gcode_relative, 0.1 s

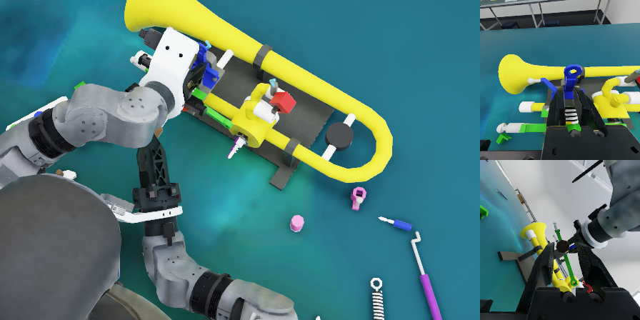R 266 79 134, 79 49 37, -9 -51 86, 31. L 399 59 163, 86 -9 -50, -12 -99 -4, 12. Camera 6 -175 949, 33 14 -93, 40 -92 0

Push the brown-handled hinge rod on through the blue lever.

T1 G91 G1 X1.6 Y0.7 Z0.7 A0.0 B0.0 C0.0 S30.3
T2 G91 G1 X0.0 Y0.0 Z0.0 A0.0 B0.0 C0.0 S0.0
